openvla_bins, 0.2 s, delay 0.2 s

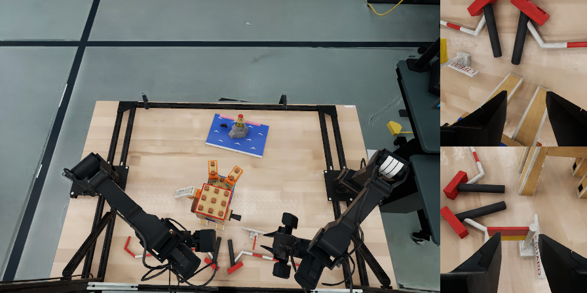R 150 307 860, -73 6 68, 26 -90 35, 28. L -73 299 839, 39 30 87, -92 16 36, 32. Camera 1034, 0 -42 -91

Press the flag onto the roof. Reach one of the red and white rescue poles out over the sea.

135 131 133 128 127 128 87 133 132 133 132 126 135 101
